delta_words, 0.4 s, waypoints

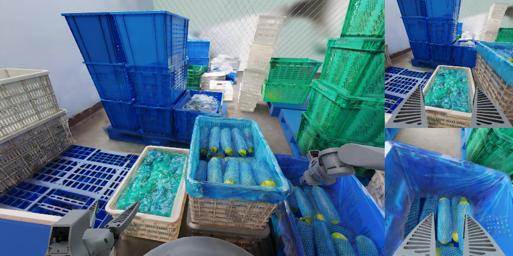R 589 623 525, 37 82 44, 93 -31 -20, 66. L -233 456 296, 1 38 93, 100 -1 0, 118. Base. Camera 995, 0 51 86, 100 0 0

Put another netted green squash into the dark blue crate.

R left 7 up 57 away 10 tipaway 0 open 1 B500500500
